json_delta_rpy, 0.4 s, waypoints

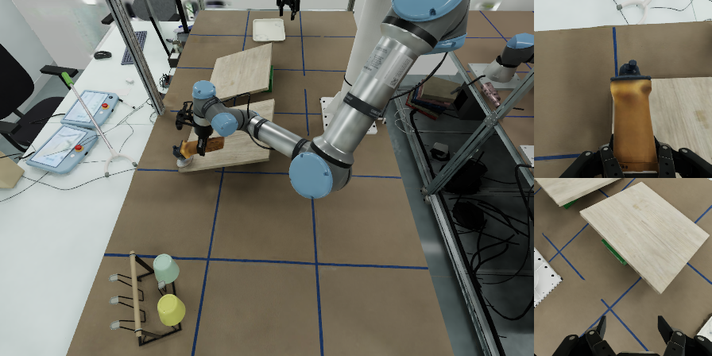R 320 -423 294, 5 17 -98, 69 -72 -9, 83. L 674 369 129, 21 -2 -98, -6 -100 1, 55. Camera 374 1121 1000, 3 -57 -82, -100 -3 -1

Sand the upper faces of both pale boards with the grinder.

{"left": {"position": {"x": 5.9, "y": -0.1, "z": 18.1}, "rotation": {"roll": 0.1, "pitch": -0.8, "yaw": 0.0}, "grip": 0.17}}
